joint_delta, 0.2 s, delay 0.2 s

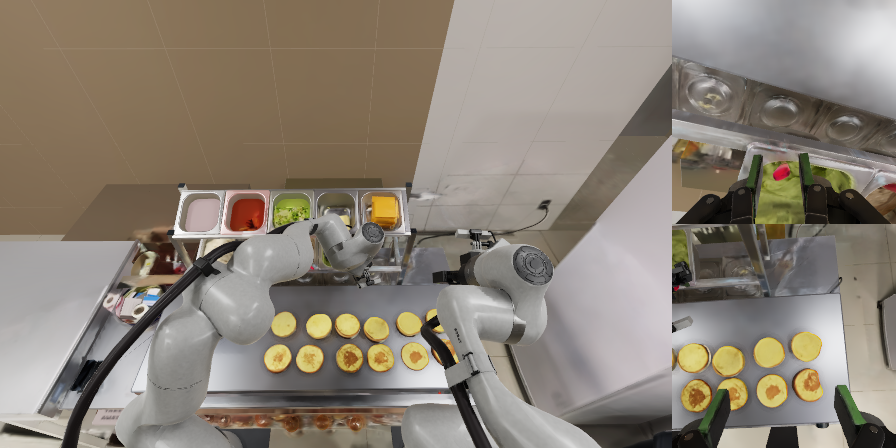R joints -4 -64 -8 -160 -2 125 -5, 346 -368 397, 49 1 -87, -2 -100 -2, 90. L joints -27 32 -15 -98 36 133 98, 577 -106 141, 32 12 -94, -36 93 0, 37. Camera -124 -35 1116, 69 -1 -72, -1 -100 0

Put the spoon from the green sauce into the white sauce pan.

L501497500496501503498463
